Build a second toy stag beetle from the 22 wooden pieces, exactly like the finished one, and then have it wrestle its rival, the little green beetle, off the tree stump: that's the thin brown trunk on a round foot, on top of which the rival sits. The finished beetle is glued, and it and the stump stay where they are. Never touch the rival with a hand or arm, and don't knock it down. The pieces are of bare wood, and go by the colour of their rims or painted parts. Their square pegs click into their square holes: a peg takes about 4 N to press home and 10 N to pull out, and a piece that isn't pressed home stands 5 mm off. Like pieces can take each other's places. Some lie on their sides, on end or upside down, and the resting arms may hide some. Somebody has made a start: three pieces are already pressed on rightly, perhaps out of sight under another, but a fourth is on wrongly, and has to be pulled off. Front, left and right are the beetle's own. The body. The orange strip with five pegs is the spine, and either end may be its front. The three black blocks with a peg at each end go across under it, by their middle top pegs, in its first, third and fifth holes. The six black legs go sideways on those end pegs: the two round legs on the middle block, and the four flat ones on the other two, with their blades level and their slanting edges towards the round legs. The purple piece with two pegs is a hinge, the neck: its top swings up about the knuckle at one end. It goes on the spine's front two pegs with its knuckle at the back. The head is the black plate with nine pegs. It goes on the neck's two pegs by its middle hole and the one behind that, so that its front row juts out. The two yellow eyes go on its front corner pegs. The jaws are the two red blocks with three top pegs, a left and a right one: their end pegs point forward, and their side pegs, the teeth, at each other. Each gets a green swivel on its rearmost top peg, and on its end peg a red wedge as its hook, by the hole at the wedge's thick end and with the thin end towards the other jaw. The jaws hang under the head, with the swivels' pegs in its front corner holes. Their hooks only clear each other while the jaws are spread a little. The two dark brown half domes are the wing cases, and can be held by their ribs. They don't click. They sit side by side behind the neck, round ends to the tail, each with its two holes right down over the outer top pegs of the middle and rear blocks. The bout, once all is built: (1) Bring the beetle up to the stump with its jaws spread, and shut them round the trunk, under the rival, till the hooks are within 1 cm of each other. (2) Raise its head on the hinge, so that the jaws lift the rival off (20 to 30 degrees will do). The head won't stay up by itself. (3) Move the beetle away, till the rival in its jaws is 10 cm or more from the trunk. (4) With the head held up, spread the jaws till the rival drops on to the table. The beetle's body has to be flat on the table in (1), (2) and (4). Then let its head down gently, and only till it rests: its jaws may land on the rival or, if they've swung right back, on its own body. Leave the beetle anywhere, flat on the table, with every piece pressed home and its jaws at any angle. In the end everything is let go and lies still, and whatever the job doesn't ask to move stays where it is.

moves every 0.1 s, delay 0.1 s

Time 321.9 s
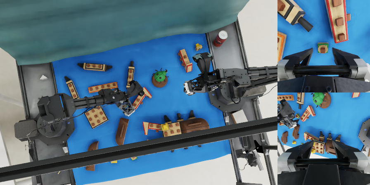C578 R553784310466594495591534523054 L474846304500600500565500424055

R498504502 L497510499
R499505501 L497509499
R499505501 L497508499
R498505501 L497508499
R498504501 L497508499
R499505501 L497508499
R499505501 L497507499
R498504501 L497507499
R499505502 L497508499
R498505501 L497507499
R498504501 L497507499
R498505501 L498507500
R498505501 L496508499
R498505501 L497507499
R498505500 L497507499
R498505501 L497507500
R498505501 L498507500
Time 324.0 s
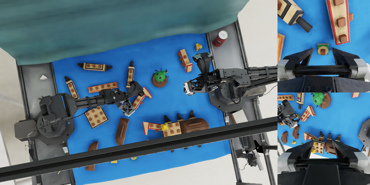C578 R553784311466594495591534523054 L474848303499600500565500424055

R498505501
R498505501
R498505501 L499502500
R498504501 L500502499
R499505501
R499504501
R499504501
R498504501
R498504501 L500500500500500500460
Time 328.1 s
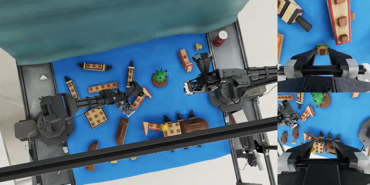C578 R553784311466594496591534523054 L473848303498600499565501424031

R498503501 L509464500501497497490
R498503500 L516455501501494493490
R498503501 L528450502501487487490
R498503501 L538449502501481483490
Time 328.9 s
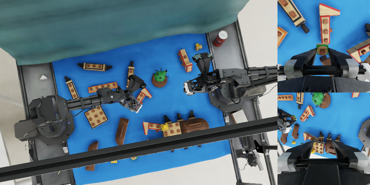C578 R553784311466594496591534523054 L485829303517599503581488442031

R498503501 L501522499
R498503501 L499514500
R498503501 L499507500
R498502501 L500506500
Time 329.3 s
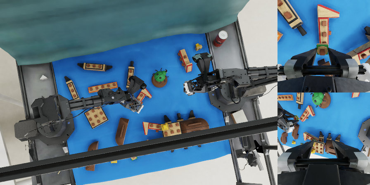C578 R553784311466594496591534523054 L487833303519598503581486443031

R499504501 L499506501
R498504501 L500506500
R498503501 L499506500
R498503501 L500506500
R498503501 L500506500
R498503501 L499506501
R498503501 L499507500
R498503501 L499505500
R498503501 L499506501
R498503501 L499506499
R498503501 L499505500
R498503501 L500505501
R498504501 L499506501
R498503501 L499507500
R498503501 L499506499
R498502501 L499506500
R498503501 L499506500
R498503501 L499506500
R499504501 L500505500
R498503501 L499506500
R498503501 L499506500
R498503501 L500505500
R498503501 L499504500
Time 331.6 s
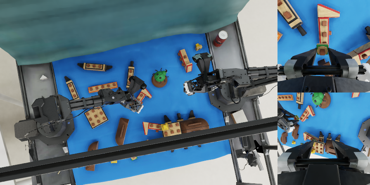C578 R553784311466594496591534523054 L487834303519598503581486443030

R499503501 L500503500
R499503501 L500503500
R498503501 L500503500
R498503501 L501500500503500499490
R498503501 L503499499505500498490
R498503501 L504498499506499497490
R498503501 L505497497506500496490
R498504501 L503499498504500497490
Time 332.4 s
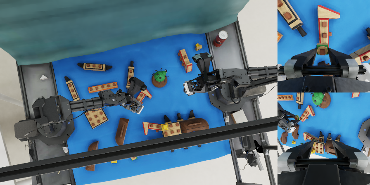C578 R553784311466594496591534523054 L487835303520598508581488443030

R498503501 L501503500
R499503502 L501504501501501500490
R499504501 L500504501
R499503501 L500505500
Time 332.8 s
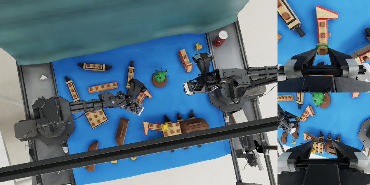C578 R553784311466594496591534523054 L488835303521597510581488443030

R499504501 L501505501
R499504501 L501506501
R498503501 L501506501
R498503501 L501506501
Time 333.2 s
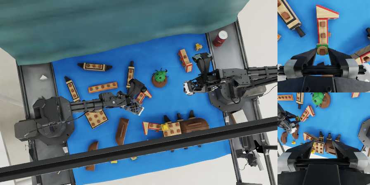C578 R553784311466594496591534523054 L488836303521597510581488443030

R498503501 L501506501
R498503501 L501506501
R498503501 L501507500
R498503501 L500507500
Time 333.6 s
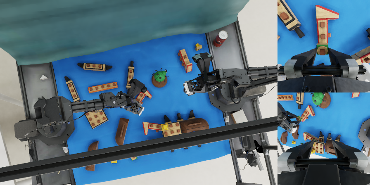C578 R553784311466594496591534523054 L488837303521597510581488443030

R498503502 L500507501
R498504501 L500507501
R499504501 L500500500
R499503501 L500500500500500500490
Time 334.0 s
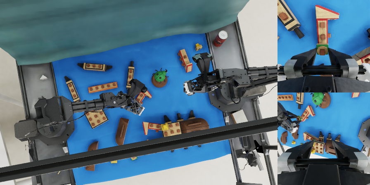C578 R553784311466594496591534523054 L488838303521597510581488443030

R498503501
R499504501
R498503501
R498503500 L500501499
R498503501 L501501498499499499490
R498503501 L503502497
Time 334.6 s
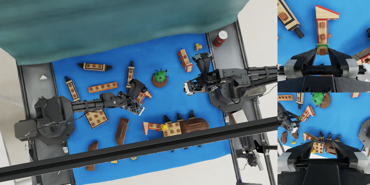C578 R553784311466594496591534523054 L489838303521597510581488443030

R499504501 L505502499
R498503500 L504504500
R498504501 L505502501
R498503501 L504502500
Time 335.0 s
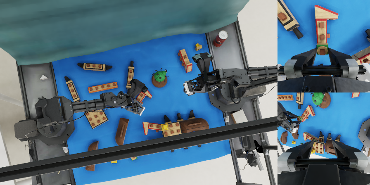C578 R553784311466594496591534523054 L489838303522597509581487443030

R499503501 L503502499
R498503501 L503500500
R499503501 L504500500
R499504502 L504501499
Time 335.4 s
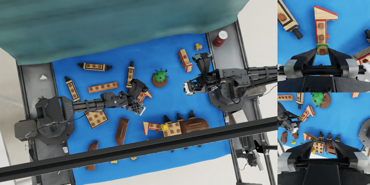C578 R553784311466594496591534523054 L490838303522597509581487443030

R498503501 L504501501
R498503501 L504502500500500502490
R498503500 L504502499499500505490
R498503501 L503503500499500507490
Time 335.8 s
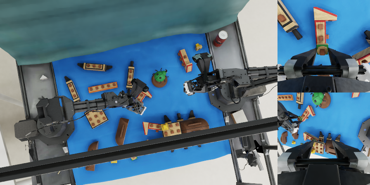C578 R553784311466594496591534523054 L491837303521597509582488444030

R498503501 L501504500499500508490
R498503501 L501504500499501508490
R499504501 L502503500498501508490
R498503501 L501503500498501509490
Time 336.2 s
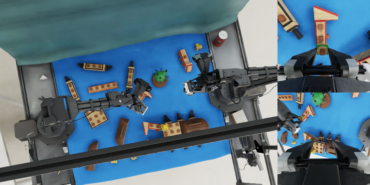C578 R553784311466594496591534523054 L491838303512599507582494444030

R498503501 L500504499499501509490
R498503501 L501503499499500506490
R498503501 L500502499500500503490
R499503500 L500501500
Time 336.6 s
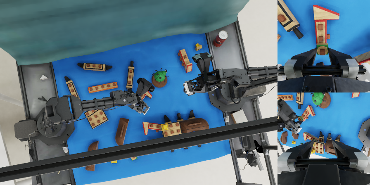C578 R553784311466594496591534523054 L491838303504600506582500443031

R498503501
R498503501 L500500500
R498503501 L500500500
R499504501
R498503501
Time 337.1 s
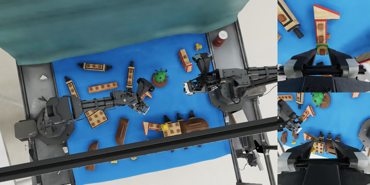C578 R553784311467594496591534523054 L491838303504600506582500443031

R498503501
R498503501
R498503501
R498503501
R498503501
R499502501
R499502501
R499502500
hold
R499502500
R499502501
R499502501
R499502501
R499502500
R498502500
R499502501
hold
R498501500
R499502500
R499502501
R499502502
hold
R498501501
R499501501
R499502501
R499503501 L501494500500500499490
R499502501 L502488500
R499502501 L503483501
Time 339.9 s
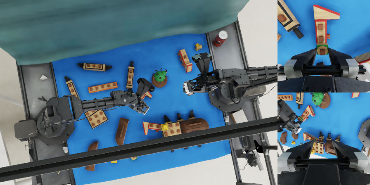C578 R553785311467594496591533523054 L491838303503600506583500444031

R499502500 L502482501
R499502500 L499485502501500495490
R499502501 L496488501502500492490
R499502501 L495490501503500492490
